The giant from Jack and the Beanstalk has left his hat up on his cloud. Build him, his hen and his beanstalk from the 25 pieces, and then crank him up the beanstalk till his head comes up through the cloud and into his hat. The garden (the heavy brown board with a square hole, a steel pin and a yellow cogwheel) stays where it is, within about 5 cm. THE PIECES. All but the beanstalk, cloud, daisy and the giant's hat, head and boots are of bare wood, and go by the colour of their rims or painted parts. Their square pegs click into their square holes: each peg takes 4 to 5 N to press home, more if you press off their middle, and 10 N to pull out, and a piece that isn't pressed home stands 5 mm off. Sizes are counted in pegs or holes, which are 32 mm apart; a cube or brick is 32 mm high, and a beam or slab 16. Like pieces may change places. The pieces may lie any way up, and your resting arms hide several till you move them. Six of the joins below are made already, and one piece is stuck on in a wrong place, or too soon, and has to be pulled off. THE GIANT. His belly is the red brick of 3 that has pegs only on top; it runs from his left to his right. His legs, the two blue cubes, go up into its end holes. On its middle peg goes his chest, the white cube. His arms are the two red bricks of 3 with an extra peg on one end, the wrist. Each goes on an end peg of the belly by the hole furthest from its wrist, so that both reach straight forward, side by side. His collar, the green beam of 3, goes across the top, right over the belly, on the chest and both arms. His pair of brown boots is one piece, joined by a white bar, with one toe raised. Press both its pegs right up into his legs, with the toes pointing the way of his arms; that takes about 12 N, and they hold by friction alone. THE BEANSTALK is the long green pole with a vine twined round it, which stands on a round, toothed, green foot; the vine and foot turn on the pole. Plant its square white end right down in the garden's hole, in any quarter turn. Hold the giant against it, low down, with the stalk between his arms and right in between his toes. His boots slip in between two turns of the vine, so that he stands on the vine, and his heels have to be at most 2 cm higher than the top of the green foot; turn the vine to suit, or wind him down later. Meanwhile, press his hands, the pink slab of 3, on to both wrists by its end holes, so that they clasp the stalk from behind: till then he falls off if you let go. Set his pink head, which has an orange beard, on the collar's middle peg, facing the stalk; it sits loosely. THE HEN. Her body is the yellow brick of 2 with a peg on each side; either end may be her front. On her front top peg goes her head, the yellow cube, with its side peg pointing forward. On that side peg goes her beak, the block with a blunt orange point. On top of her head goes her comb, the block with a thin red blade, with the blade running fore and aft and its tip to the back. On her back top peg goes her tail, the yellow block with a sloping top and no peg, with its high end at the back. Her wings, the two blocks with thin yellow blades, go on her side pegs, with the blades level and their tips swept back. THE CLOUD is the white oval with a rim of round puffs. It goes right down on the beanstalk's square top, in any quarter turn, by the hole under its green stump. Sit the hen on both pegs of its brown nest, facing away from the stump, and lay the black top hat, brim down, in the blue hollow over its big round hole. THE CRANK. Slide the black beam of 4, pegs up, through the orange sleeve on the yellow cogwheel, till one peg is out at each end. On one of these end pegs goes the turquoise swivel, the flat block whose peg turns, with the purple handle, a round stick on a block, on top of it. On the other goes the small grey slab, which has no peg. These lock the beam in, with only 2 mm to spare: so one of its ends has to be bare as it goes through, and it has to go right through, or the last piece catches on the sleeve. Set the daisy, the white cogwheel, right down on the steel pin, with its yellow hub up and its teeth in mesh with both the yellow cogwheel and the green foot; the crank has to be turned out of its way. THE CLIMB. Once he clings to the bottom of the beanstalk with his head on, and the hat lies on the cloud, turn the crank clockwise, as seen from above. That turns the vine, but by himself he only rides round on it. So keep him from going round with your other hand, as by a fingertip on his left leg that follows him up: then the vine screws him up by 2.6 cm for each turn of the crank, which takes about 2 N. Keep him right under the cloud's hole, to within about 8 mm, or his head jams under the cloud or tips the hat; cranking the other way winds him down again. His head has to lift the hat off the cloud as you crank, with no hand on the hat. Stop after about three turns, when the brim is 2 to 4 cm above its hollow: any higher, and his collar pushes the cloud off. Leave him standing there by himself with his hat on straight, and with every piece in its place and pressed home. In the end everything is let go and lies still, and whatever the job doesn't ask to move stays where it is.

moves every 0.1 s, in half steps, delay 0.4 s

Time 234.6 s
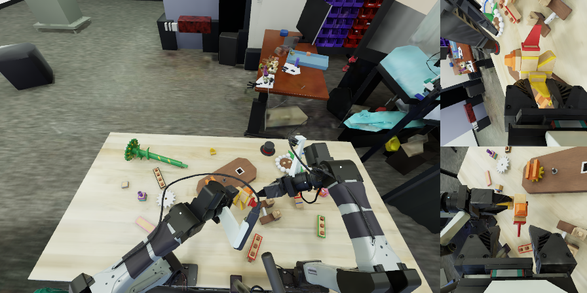C551 R537654321425564514559557557057 L517670322558564550464576446031

R510516486494500492500 L505490505504498495490
R510516486494500492500 L503492505
R510516486494500492500 L503494505
R510514486493500494500 L503494503
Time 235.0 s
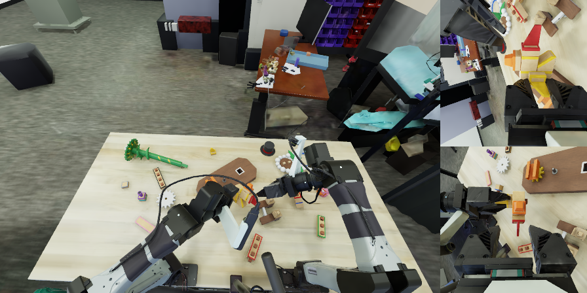C551 R537654321425564514559557557057 L518667323560559554467580449031

R508510488495500495500 L501494502
R505508491 L501492502
R504506495 L503492503
R503504497 L503494503
